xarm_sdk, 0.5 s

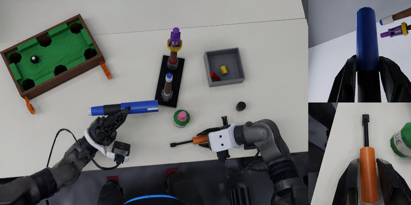R 212 -146 19, 7 76 -65, 97 10 23, 19. L 274 44 176, 51 -76 41, 56 -6 -82, 27. Camera 75 -3 946, 26 -3 -96, -10 -100 0
right.set_servo_cartesian([211.5, -146.1, 18.5, 160.6, -46.6, 110.4])
right.set_gripper_position(193)
left.set_servo_cartesian([274.4, 43.5, 176.2, -63.8, 23.4, -134.8])
left.set_gripper_position(285)

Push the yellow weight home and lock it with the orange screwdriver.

right.set_servo_cartesian([206.3, -143.1, 16.0, 161.3, -47.0, 110.8])
right.set_gripper_position(356)
left.set_gripper_position(0)
